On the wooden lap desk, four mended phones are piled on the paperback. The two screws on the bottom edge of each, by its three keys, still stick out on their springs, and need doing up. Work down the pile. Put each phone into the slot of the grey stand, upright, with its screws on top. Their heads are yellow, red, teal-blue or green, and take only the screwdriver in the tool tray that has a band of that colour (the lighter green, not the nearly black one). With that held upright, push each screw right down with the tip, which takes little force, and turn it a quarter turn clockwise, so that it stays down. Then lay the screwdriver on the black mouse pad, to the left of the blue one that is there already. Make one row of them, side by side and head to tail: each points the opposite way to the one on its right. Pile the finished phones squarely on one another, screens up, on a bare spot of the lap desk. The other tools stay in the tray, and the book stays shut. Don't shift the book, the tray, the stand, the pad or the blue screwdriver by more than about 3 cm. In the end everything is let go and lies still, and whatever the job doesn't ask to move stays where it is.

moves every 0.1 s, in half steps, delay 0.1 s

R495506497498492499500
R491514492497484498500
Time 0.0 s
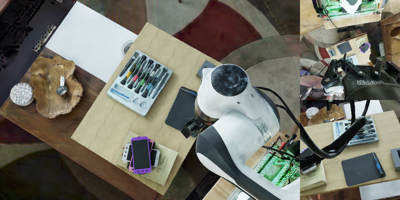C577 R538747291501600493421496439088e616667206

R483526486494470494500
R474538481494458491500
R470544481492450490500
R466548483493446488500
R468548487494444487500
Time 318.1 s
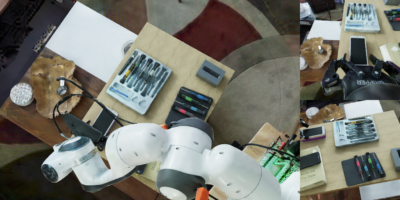C577 R450849305533577555586500449088e523723265

R515444481
R527432470
R548432455501498498500
R565438442
R576446437502498497500
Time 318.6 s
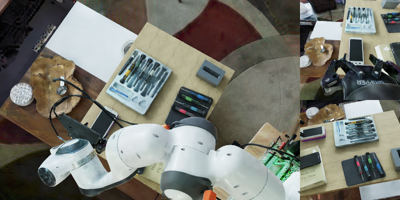C577 R450840301531578555587500451088e525715264

R582452431503498499500
R585456431503498499500
R584458432502498501500
R582462431502496504500
R579464432
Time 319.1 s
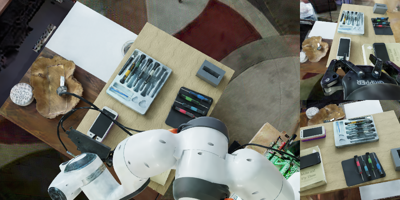C577 R462832288531576556589498454088e531702261

R577466431501496506500
R577468431
R576472433500496504500
R570474438e540436459
R554480456e534450465
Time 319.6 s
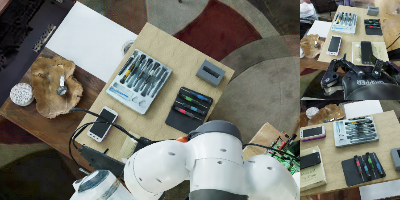C577 R474827275529576558591497458088e537691256

R547484464501500506500
R539488468501500506500
R534492469501500506500
R528494471500500507500
R523496472500500507500
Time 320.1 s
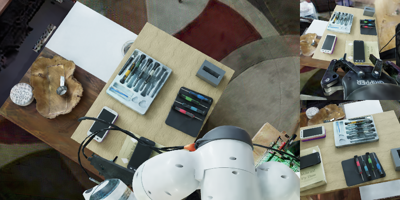C577 R482824269528576558592497460088e541685252

R520496477500500507500
R517500480501502506500
R515504484501502506500
R512508484501502506500
R510508485500502507500
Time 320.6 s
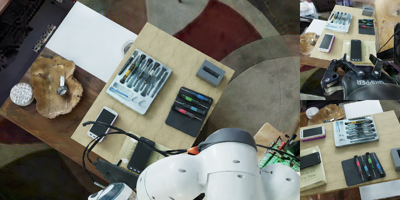C577 R485825266528576559592497461088e542683251

R506506487500502507500
R501502491500500507500
R499500494501500506500
R496498495503500507500
R496498495503500507500
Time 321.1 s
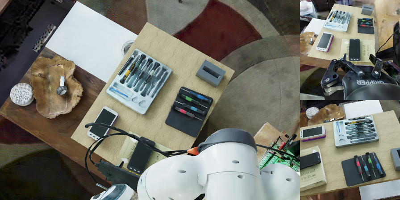C577 R487826265528576558592497461088e542683251

R496498495503502507500
R497498498501500506500
hold
hold
R500502504
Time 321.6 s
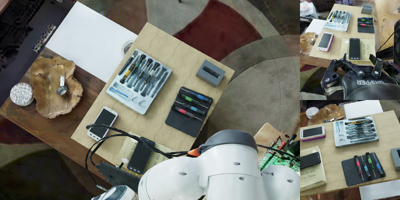C577 R487825264526577559592499460088e542683250

R500502504
hold
hold
hold
hold
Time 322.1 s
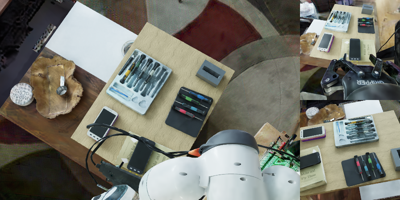C577 R487825265526577559592500461088e542682250

R502518508
R506534516
R513556527
R517568532498504499500
R517572530
R510558518
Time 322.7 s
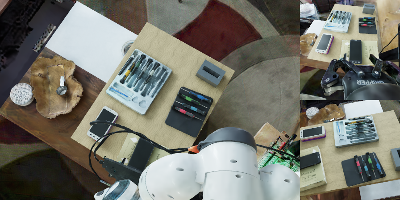C577 R489830269525576560592501461088e541684252

R504552512
R496546510
R495544508
R495542508
R493538507
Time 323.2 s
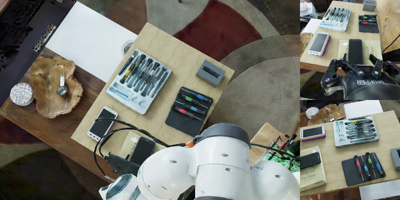C577 R491837272525576560592500460088e538688254

R492536505
R490536501
R490532501
R489532498
R489530498
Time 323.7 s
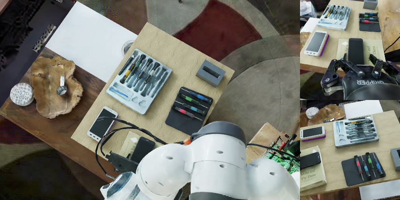C577 R492841273526576559592500460088e537691256

R489526498
R489522498
R489518498
R489516498
R491514499
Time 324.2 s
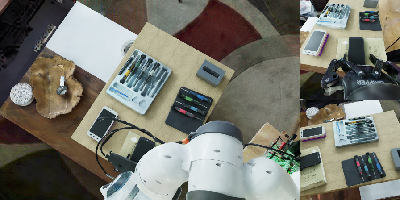C577 R491843273526576559592500460088e536692257

R496510500
R497506501
hold
R501496503
R503494502
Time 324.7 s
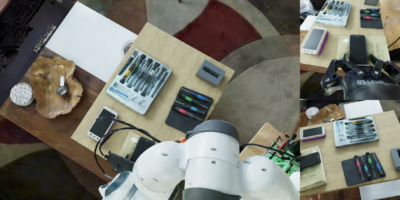C577 R490845273526577558591500459088e534694258

R503494502
R503494502
R503494502
R503494502
R503494502
R503494502
R502494501
R502496501
R501496498
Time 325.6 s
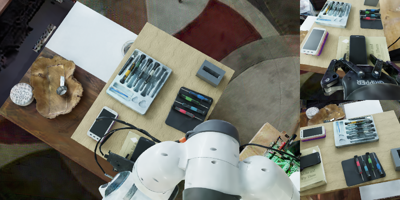C577 R490845273526577559591500459088e534694258

R501496498
R501496498500500500460
R501496498500500500460
R501498498500500500460
R504498498500500500460
R504500498500500500460
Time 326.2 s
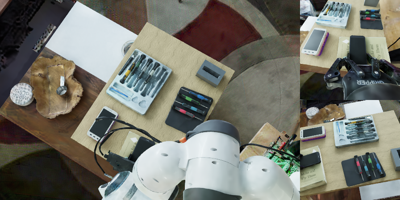C577 R490845273526577559591500459067e534694257

R503500499500500500460
R501500498500500500460
R500500500
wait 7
R501488506
R501476513496500502490
R508466539490502505490
R514460564480502509490
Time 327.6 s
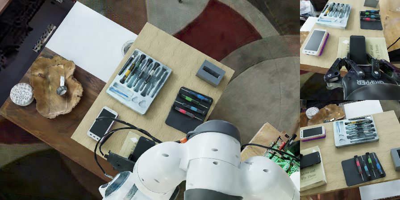C577 R490843274526576559591500459067e536693258

R517464570475502510490
R523466579469500511490
R528470579466500512490
R529472578465500513490
R522478555473500509490
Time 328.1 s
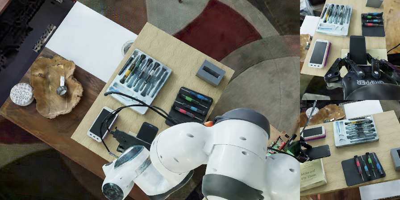C577 R494837289522585549590501457067e547685263

R522478555472500511490
R522478555470500514490
R525476566466500516490
R521478556473500513490
R522478562471500515490
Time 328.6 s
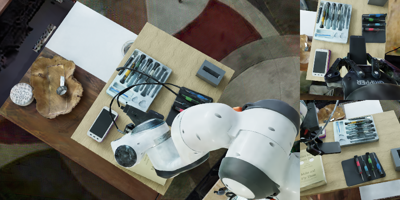C577 R499834301517592534590500455067e558681268

R523478560470500517490
R525474568467500519490
R516478553475498517490
R520478558474498519490
R522478559473498520490
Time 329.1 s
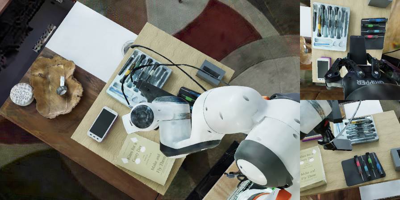C577 R506830313512598518589498454067e569679272

R525474566469500523490
R530472579468500524490
R532472587468502527490
R529476585469502526490
R531480582467502526490
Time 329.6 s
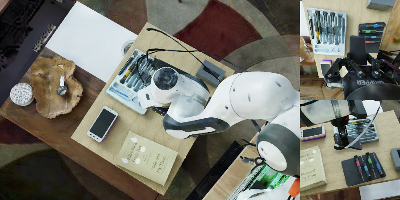C577 R515826324503600500588497452067e581678277

R531482582464500527490
R526484578466500528490e572544555
R529484580464502530490e570550557
R531482582464502530490
R530482576466502528490
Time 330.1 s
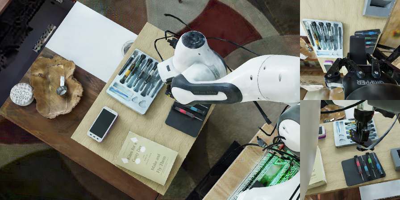C577 R527822335493598480587496451067e594682283

R535482579466504531490
R539482580464504534490
R537484576467504533490
R542486575466506535490
R548486573466506535490
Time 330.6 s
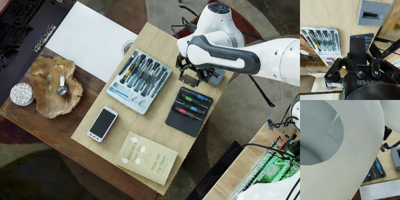C577 R538819345483590461586495450067e604690289

R546488570467506533490
R553492569468506534490
R557496567468506534490
R556498564468506534490
R537502554479506529490
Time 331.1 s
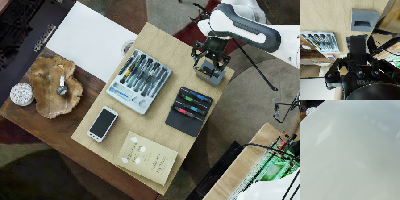C577 R551816353472578444586494449067e612702296

R530506550482506529490
R526508541484506525490
R528506537485506524490
R528506537488506523490
R525506535489506521490
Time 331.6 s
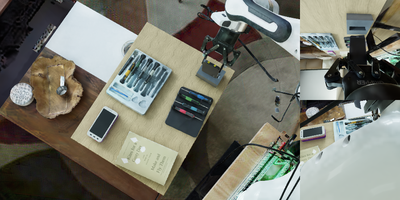C577 R559817357465568436585494448067e616713301

R517506532493504519490
R512510529495504518490
R509514527496504517490
R508516524496504517490
R511518524495504516490
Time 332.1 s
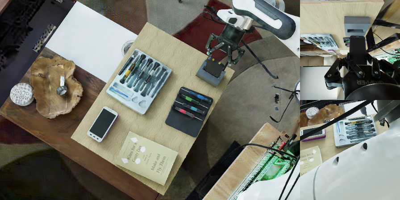C577 R562818358462564433585495447067e617718302

R509516523496502514490
R505512522498502515490
R500510522500502514490
R500506522501502513490
R501504520500502512490
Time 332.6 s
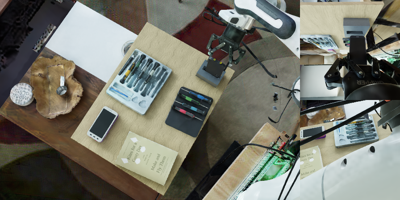C577 R563819359461562432585496447067e617722304

R503504518500502512490
R503506518501504510490
R502504515501504506490
R501502510
R500498504
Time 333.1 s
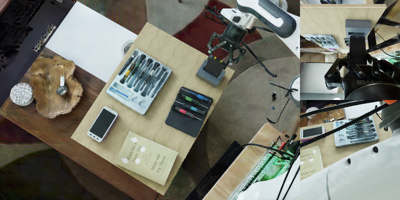C577 R563820361457560433584499446067e616724304

hold
hold
hold
R502498497
R504498498
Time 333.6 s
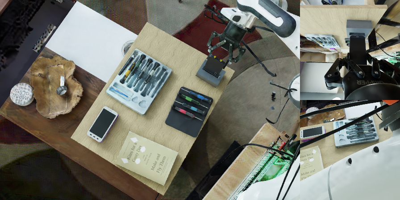C577 R563820362456560433584500446067e616725304

R504498498
R504498498
R504498498
R502498497
R503500499503500499490
R502502501506498499490
R502504501
R502508501
R503512499
R501514498
R501518498
R500520500
R500524500
R499528502
R498532503
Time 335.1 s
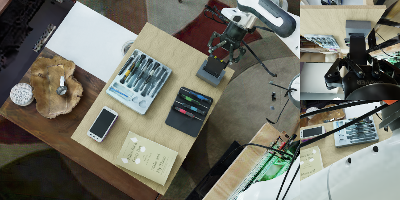C577 R564820361457560433584500446067e616725304

R497538505506500502490
R495544504506500502490
R494546506506500502490
R494544506507500500490
R494542506507498500490
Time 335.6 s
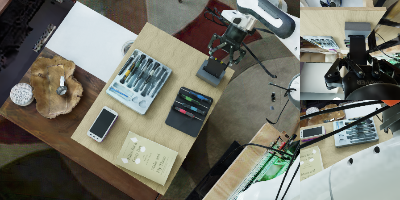C577 R564823361456560433584500446067e616726305

R496542507507498500490
R495540504506498499490
R494542506
R494542506
R495538504
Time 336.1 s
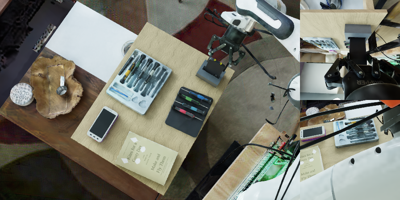C577 R564826361456560433584500445067e616727305

R497534505
R498532506
R498530506
R498530506
R500526504
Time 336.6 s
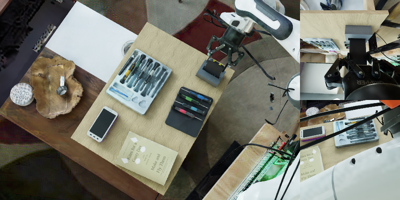C577 R563828361456560433584500445067e616728305

R501518506
R500506507
R500500507
R500500507
R500500507
R500500507
R500500504
R500498504
